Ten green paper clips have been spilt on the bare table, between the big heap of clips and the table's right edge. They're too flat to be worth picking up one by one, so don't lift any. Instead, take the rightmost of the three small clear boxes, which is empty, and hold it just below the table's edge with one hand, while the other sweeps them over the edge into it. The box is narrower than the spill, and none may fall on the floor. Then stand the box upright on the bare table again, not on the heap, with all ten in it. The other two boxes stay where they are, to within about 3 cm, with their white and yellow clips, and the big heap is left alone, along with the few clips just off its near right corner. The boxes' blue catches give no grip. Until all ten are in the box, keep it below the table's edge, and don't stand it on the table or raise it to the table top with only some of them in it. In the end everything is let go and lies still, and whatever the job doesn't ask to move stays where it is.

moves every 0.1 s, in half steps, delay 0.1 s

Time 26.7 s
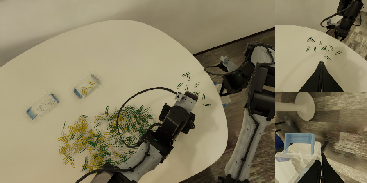C568 R581795365457588480584547528002 L542756343543551575586501450000

R480498492496504507500
R481500493496504507500
R481500493496504507500
R481500493496504507500
R481500493496506507500
R481502493496506507500
R481500493496504507500
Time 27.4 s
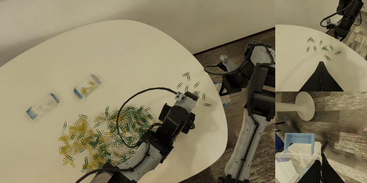C568 R581795365458588480584547528002 L542756343543551575586501450000

R481500493496504507500
R481500493496504507500
R481500493496504507500
R481500493496504507500
R481500493496504507500 L501506530501506498500
R481500493496504507500 L503510560501510498500
R481500493496504507500 L504514576501514498500
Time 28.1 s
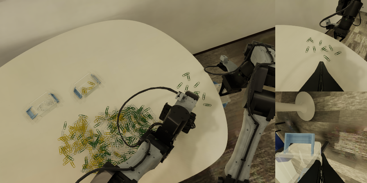C568 R581795365458588481584547528002 L542756343543551574586501449000

R483500494496504507500 L494516585501514498500
R488500496497504505500 L495518579501518498500
R495500497 L502520571501520498500
R497500496 L503524569498522499500
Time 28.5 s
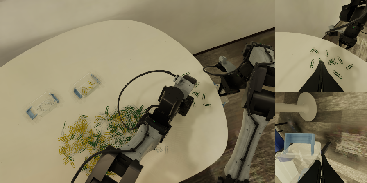C568 R579795365455587480583549527002 L543758359549547573583500444000

L503528569497522501500
L502526566496520500500
L499528567496520500500
L497532566496522500500
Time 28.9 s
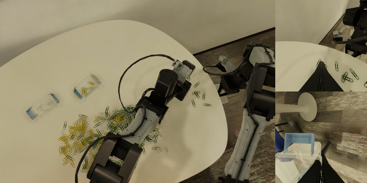C568 R579795365455587480583549526002 L544760373556545570578500437000

L498534564496520500500
L496538565493520501500
L496540565490522502500
L497538562490522502500
